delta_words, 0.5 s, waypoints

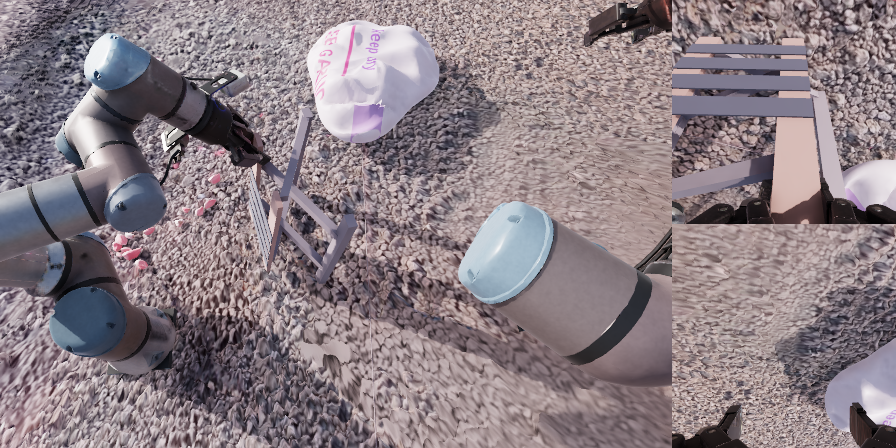R 499 469 614, -7 87 48, -100 -3 -9, 88. L -164 605 470, 48 86 17, -33 0 94, 37. Camera 894, -2 89 45, 100 2 0

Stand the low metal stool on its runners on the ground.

R right 0 L right 189 down 12 away 68 tipnear 9 tipleft 24 close 37
